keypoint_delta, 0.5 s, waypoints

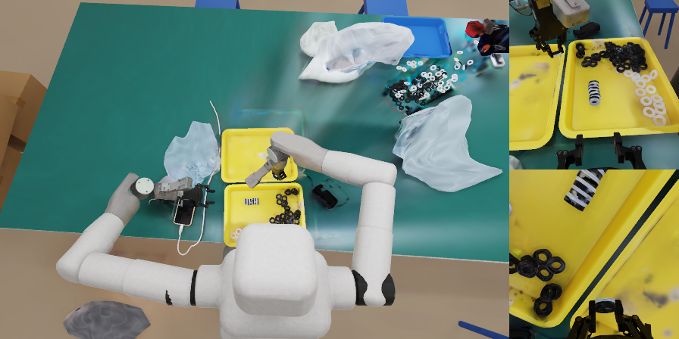R 82 1154 414, -1 100 -1, -59 0 81, 23. L -183 1112 308, 87 50 2, 3 0 -100, 39. Camera 1226, -1 93 36, 100 1 0

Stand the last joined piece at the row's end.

R546519465366463463396462463 L500500500500500495500500504
